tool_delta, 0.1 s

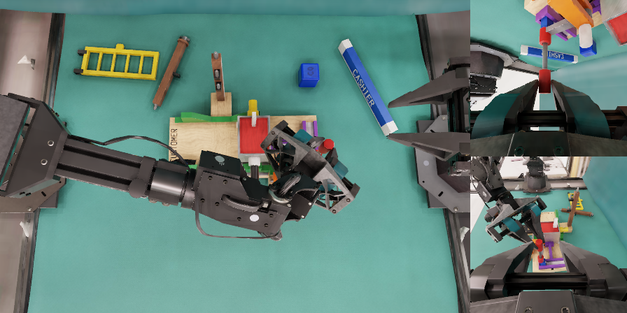R 226 425 146, -93 37 8, 8 -1 100, 36. L 147 518 128, 50 69 52, -72 0 69, 18. Camera 673, 0 98 22, 100 0 0

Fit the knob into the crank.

R500500500500500500501 L501499502500500500482
